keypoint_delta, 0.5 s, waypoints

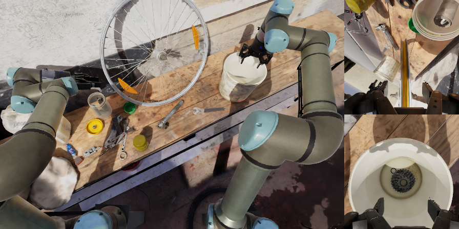R 404 746 657, 0 100 1, 93 0 -38, 76. L -336 736 533, 88 42 24, -43 45 78, 62. Camera 991, 1 90 44, 100 -1 0

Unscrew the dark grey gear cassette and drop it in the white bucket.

R499493499505500496496499500 L500500500502498496498502503
